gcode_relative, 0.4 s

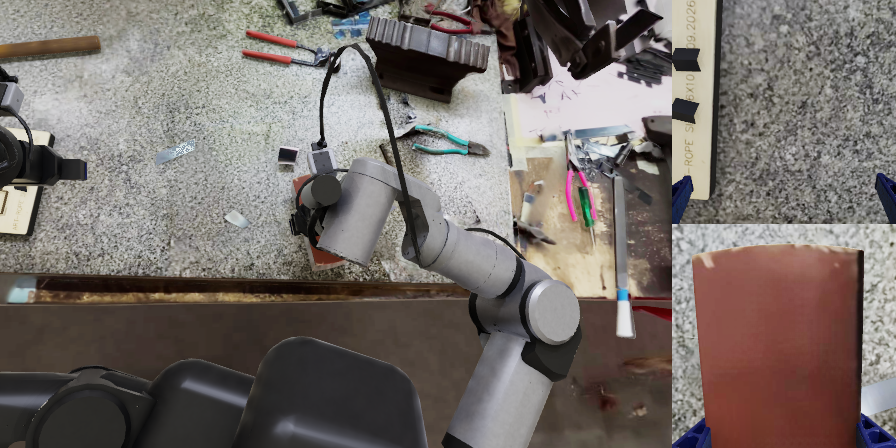R 371 29 77, 25 17 -95, 53 -85 -1, 72. L 274 469 130, 24 9 -97, 34 -94 0, 102. Camera 137 47 862, 28 -5 -96, 29 -95 14

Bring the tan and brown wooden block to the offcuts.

T1 G91 G1 X-13.2 Y43.3 Z-16.4 A-0.1 B0.2 C-5.4 S67.1
T2 G91 G1 X0.0 Y0.0 Z0.0 A0.0 B0.0 C0.0 S103.3
